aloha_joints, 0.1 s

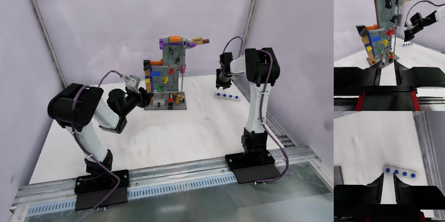R joints -3 109 71 -6 8 8, 482 -356 75, 69 -19 -70, -26 -97 1, 28. L joints -27 81 17 74 17 -3, 314 87 198, 71 -69 16, -70 -72 1, 36. Camera -472 137 727, 76 -14 -63, -17 -98 0
[-0.474, 1.411, 0.295, 1.293, 0.296, -0.060, 0.40, -0.059, 1.905, 1.236, -0.110, 0.147, 0.134, 0.31]

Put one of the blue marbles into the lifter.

[-0.474, 1.411, 0.295, 1.293, 0.296, -0.060, 0.40, -0.059, 1.945, 1.274, -0.120, 0.148, 0.147, 0.31]
